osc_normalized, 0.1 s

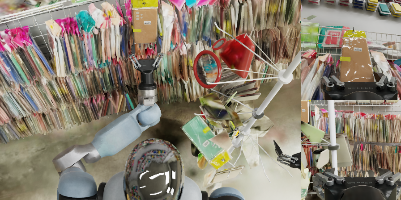R 302 -446 718, 89 38 -26, 40 -92 2, 104. L 609 75 780, 75 10 65, 16 -99 -3, 83. Camera -139 -7 2040, 37 3 -93, 8 -100 0

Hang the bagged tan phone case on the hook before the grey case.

[0.000, 0.000, 0.000, 0.000, 0.000, 0.000, -1.00, 0.008, 0.005, -0.001, 0.007, -0.006, -0.002, 0.20]
